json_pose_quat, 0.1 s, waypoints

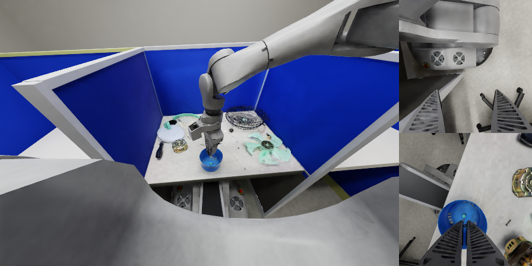R 123 12 100, 1 0 -100, 87 49 1, 7. L -179 279 -78, 16 0 -99, -99 0 -16, 119. Base. Head 4 42. Camera -241 28 556, 75 7 -66, 6 -100 -3
{"right": {"position": [0.123, 0.012, 0.100], "rotation": [0.002, 0.507, 0.862, 0.003], "gripper": 0.007}, "left": {"position": [-0.179, 0.279, -0.078], "rotation": [0.058, -0.704, 0.706, -0.055], "gripper": 0.119}, "base": [0.000, 0.000, 0.000], "head": [0.075, 0.729]}

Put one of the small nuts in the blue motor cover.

{"right": {"position": [0.122, 0.011, 0.064], "rotation": [0.004, 0.507, 0.862, 0.004], "gripper": 0.004}, "left": {"position": [-0.178, 0.278, -0.078], "rotation": [0.057, -0.703, 0.706, -0.060]}, "base": [-0.001, 0.000, 0.001], "head": [0.075, 0.727]}
